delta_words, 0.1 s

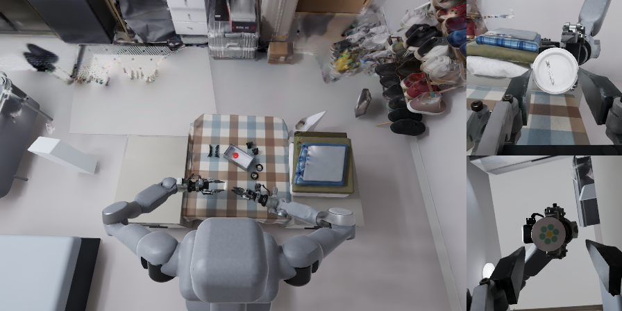R 21 1263 263, -94 -10 31, -12 99 -3, 62. L -40 1253 278, 100 -1 0, 0 -8 -100, 43. Camera 1528, 1 94 34, 100 -1 0

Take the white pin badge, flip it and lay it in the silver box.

R left 9 down 1 away 1 tipnear 2 tipleft 4 open 1 L right 0 close 12
